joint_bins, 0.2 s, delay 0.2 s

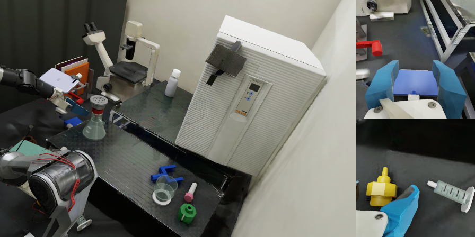R joints 88 74 -34 -42 63 -116, 159 -103 40, 52 0 -85, 3 -100 2, 71. L joints -23 99 -73 37 20 93, 516 91 129, 78 -18 -60, -19 -98 4, 60. Camera -253 -536 786, 83 21 -51, 40 -87 29

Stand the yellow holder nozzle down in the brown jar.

126 129 129 126 125 128 153 128 128 128 128 128 128 127
